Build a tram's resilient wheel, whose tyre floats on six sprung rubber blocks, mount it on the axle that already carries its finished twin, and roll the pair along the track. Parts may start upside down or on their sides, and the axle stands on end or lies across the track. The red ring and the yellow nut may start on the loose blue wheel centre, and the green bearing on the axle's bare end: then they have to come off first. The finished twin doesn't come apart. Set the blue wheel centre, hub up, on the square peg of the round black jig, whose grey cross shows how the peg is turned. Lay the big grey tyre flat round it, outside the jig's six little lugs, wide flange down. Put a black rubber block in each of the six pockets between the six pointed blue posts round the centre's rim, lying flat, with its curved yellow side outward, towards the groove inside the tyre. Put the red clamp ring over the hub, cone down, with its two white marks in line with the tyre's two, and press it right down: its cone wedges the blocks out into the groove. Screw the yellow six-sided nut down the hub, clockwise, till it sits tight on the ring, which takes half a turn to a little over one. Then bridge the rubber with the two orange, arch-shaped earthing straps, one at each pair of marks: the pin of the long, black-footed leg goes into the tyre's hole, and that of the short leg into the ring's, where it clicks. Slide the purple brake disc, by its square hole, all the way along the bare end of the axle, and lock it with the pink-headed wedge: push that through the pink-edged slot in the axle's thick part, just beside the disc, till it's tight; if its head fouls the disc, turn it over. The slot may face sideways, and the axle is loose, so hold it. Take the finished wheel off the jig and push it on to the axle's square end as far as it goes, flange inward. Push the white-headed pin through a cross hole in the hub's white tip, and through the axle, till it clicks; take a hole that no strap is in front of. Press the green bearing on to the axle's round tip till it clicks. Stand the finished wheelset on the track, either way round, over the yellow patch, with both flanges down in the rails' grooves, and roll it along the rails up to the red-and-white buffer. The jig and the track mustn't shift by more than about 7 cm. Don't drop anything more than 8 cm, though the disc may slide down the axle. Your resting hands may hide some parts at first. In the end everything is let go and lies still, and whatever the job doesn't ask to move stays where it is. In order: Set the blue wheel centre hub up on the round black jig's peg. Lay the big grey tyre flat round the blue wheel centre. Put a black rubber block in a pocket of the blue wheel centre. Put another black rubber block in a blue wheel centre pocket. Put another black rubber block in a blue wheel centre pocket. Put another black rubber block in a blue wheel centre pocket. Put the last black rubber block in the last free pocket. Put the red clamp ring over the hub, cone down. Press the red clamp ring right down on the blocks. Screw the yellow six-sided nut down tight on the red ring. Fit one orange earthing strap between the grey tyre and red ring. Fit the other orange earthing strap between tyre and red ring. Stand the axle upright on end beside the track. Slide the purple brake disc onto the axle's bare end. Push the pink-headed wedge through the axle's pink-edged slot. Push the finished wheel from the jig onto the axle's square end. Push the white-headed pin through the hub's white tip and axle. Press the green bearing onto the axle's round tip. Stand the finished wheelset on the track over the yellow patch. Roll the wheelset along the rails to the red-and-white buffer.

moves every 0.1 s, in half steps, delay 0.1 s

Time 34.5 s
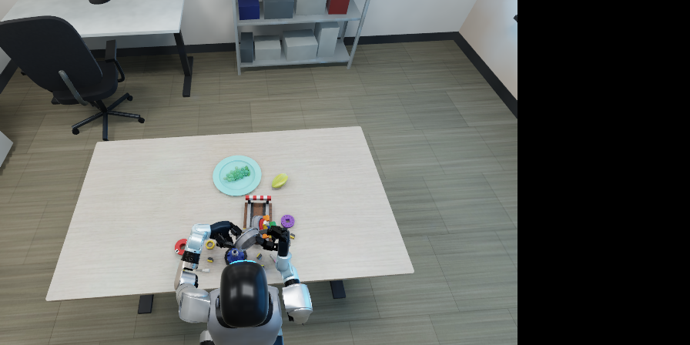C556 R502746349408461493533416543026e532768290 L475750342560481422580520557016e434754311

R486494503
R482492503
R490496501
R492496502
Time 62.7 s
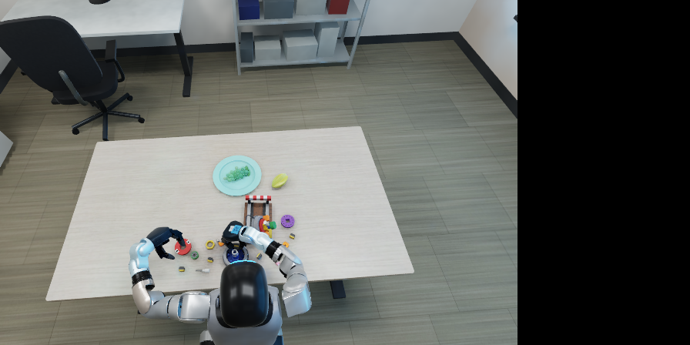C556 R473788355492582443406513531021e527754325 L419765341551580467555501584046e412742293

R500504498
R500504498
R500504498
R500504498
R500504498
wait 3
R500504498498500500514
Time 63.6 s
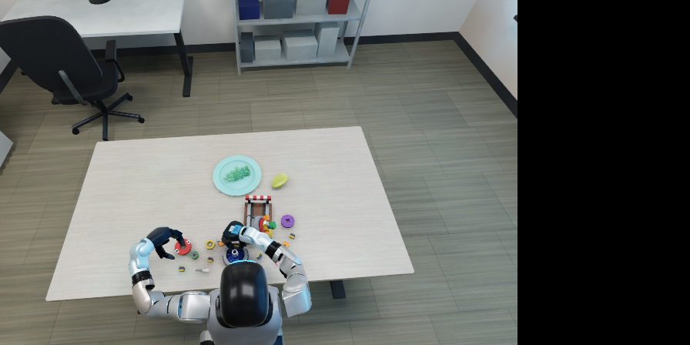C556 R473788355492582443406512532021e527754325 L419765341551580467555501584046e412742293

R500504498498500500507
hold
R502504498
hold
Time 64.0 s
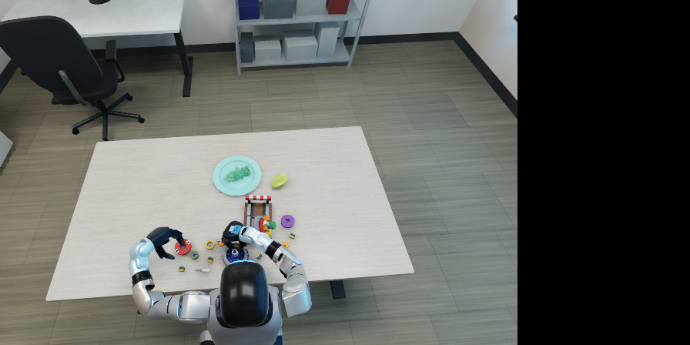C556 R473788355491582443406512532022e527754325 L419765341551580467555501584046e412742293

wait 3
R502504498498500500516
R500502498500500500516
R502504498500500498513
R504504498498500498511
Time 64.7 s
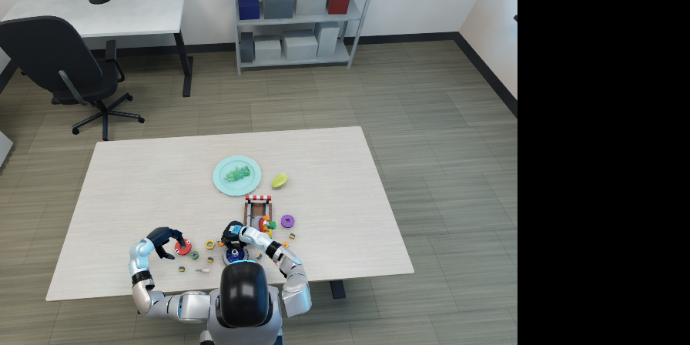C556 R472788355490582443406511531025e527754325 L419765341551580467555501584046e412742293

R504504498498500498509
R504504498498500496509
R504504500498500496508
R506486508498500496508
R505468514500500496508
R505448520500504498508
